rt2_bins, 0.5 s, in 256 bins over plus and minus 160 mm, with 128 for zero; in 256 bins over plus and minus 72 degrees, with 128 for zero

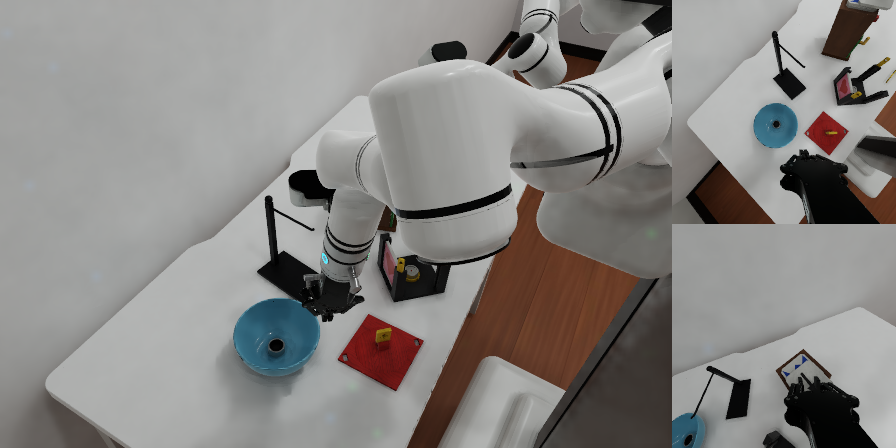R 394 -133 222, 68 -3 -73, -24 -95 -18, 26. L 295 295 186, 20 -7 -98, -73 -68 -10, 3. Camera 53 686 799, 37 -63 -68, -85 -52 1

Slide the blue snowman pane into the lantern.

0 110 121 127 148 111 114 164 128 128 128 128 128 128 241
